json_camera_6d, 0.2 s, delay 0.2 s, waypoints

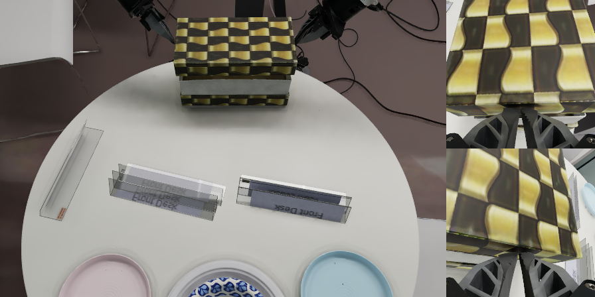R -121 -258 873, 63 70 33, 0 43 -90, 0. L 176 -256 867, -63 45 63, -1 -82 58, 0. Camera 803, 0 -50 -87
{"right": {"position": [-0.121, -0.258, 0.873], "rotation": [0.773, -0.573, -0.272, -0.001, 0.428, -0.904], "gripper": 0.000}, "left": {"position": [0.176, -0.256, 0.867], "rotation": [-0.775, -0.355, -0.523, -0.015, -0.817, 0.576], "gripper": 0.000}}

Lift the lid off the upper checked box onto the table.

{"right": {"position": [-0.121, -0.233, 0.836], "rotation": [0.766, -0.583, -0.272, 0.000, 0.423, -0.906], "gripper": 0.000}, "left": {"position": [0.166, -0.232, 0.829], "rotation": [-0.772, -0.370, -0.517, 0.006, -0.817, 0.576], "gripper": 0.000}}
